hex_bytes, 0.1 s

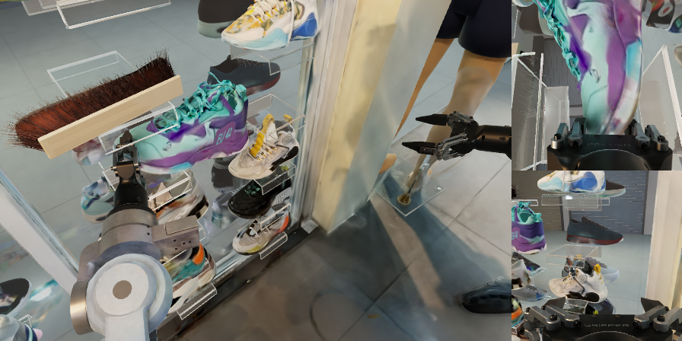R 324 411 529, -80 28 53, 56 1 83, 103. L -229 374 437, -29 3 96, -6 100 -5, 51. Camera 1159, 0 71 71, 100 0 0

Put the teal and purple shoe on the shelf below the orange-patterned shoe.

800800800800800800000800800800800800800E51
